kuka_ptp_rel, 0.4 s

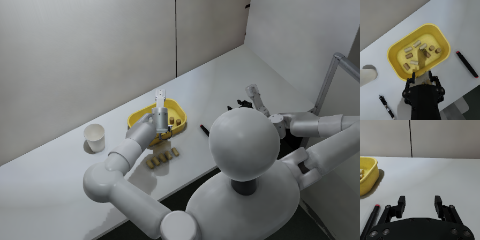R joints 20 91 -53 -124 85 -7 -28, 467 -326 126, 90 9 -42, 10 -99 0, 48. L joints -94 21 102 -83 -135 42 46, 535 7 102, 40 -19 -90, -46 -89 -2, 46. Camera -460 494 1695, 51 -30 -81, -51 -86 0

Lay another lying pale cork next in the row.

R: GRIP(49.1)
L: PTP_REL {A1 0.78, A2 -7.15, A3 0.01, A4 21.31, A5 21.96, A6 17.20, A7 -29.34}
L: GRIP(47.9)
